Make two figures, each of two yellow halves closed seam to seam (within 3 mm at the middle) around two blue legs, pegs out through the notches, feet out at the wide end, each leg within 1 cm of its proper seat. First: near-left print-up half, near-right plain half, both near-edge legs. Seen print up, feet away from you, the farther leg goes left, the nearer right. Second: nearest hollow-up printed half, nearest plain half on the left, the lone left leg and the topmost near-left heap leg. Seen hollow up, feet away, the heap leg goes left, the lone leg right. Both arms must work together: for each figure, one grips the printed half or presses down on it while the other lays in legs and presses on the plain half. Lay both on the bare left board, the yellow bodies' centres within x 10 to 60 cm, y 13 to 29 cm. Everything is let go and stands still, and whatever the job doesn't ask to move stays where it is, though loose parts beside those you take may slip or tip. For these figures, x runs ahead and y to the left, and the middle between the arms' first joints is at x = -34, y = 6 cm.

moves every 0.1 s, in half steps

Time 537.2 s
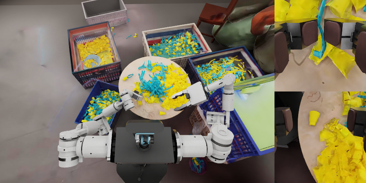C563 R580796375436576494491500600100e664771329 L504832411524589539585500447013e423785336

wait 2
L499478499
L500460497499500501500
L503460497
L503468494499500501500
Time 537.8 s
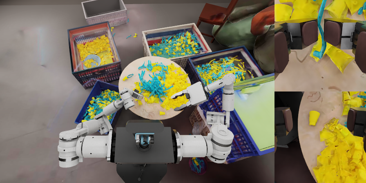C563 R580796375436576494491500600100e664771329 L504826411523589538585501447013e425782338

L502478487493504501500
L504482486489506502500e500468533
L502488482483514496500e478468536
L501492480481522491500
